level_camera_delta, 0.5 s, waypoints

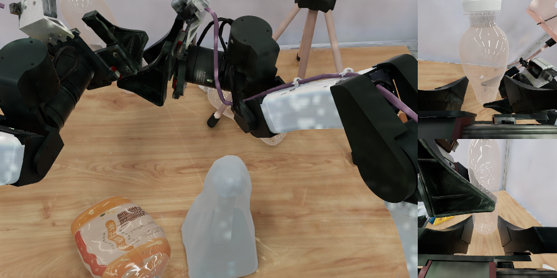R -120 494 570, -97 -12 20, 18 10 98, 55. L -142 455 589, 29 -8 95, 82 -50 -29, 90. Camera 707, 0 76 65, 100 0 0

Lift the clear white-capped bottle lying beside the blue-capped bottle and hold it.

R500500500500500500460 L499500500500499500427
